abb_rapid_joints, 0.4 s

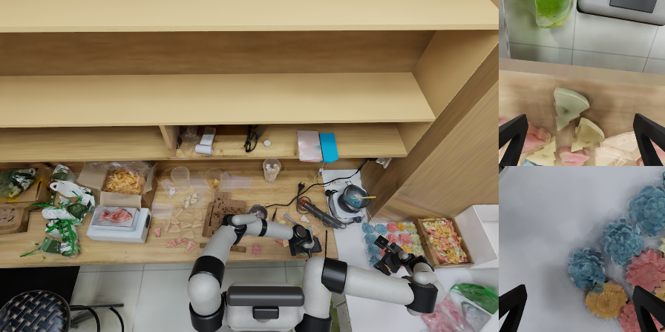R joints -28 100 -64 -82 40 -13 -43, 237 -549 83, 23 24 -94, 71 -71 -1, 89. L joints -60 -17 -99 -71 -21 7 -64, 286 -214 39, -1 2 -100, -15 99 2, 89. Camera -114 45 1346, 55 -1 -83, 0 -100 1
T_ROB_R: MoveAbsJ [-27.8,100.3,-63.9,-82.3,39.9,-12.8,-42.9], vmax, fine, tool0;
T_ROB_R: g_MoveTo 89.3;
T_ROB_L: MoveAbsJ [-60.2,-16.6,-98.6,-71.2,-21.3,7.3,-63.9], vmax, fine, tool0;
T_ROB_L: g_MoveTo 89.1;

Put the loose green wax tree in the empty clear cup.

T_ROB_L: MoveAbsJ [-61.0,-17.8,-98.7,-69.8,-20.2,6.8,-63.2], vmax, fine, tool0;
T_ROB_L: g_MoveTo 88.9;
